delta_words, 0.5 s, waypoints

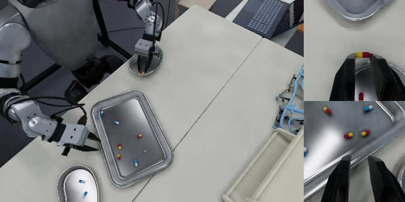R -165 505 106, 72 68 -15, -20 0 -98, 22. L -33 509 390, -22 73 -65, -95 -1 31, 18. Camera 563, 0 89 45, 100 -1 0

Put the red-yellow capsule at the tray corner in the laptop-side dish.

R right 14 down 7 away 65 ccw 8 tipright 2 close 1 L right 24 away 56 tipaway 0 close 5
